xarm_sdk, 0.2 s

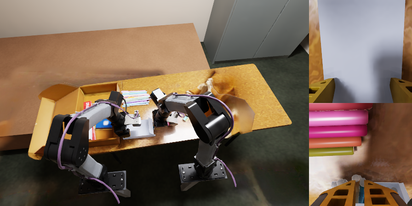R 254 -42 21, -1 30 -95, -100 -5 0, 5. L 246 104 41, -1 -32 -95, -100 1 0, 60. Camera -128 -14 854, 53 -3 -85, -10 -99 -2
right.set_servo_cartesian([254.5, -41.7, 21.1, 180.0, 17.5, -87.3])
right.set_gripper_position(49)
left.set_servo_cartesian([245.8, 104.4, 40.8, 179.8, -18.4, -90.4])
left.set_gripper_position(547)

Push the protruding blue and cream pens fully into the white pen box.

right.set_servo_cartesian([256.9, -43.3, 20.9, 179.0, 17.3, -87.3])
left.set_servo_cartesian([244.3, 106.8, 37.9, 179.5, -17.7, -90.2])
left.set_gripper_position(552)
